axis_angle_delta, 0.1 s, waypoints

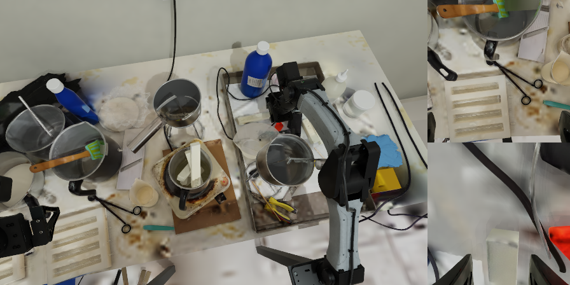R 541 -293 36, 25 7 -96, -97 -2 -26, 44. L 278 354 310, 46 -1 -89, -1 -100 1, 98. Camera 180 4 794, 35 -8 -93, -20 -98 1

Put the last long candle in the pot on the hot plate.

right position: 0.1 0.5 -1.5; rotation: 0.46 0.74 0.49 1.5; gripper: 4.5
left position: -0.1 0.0 0.0; rotation: -0.62 0.51 -0.60 0.2; gripper: 9.8
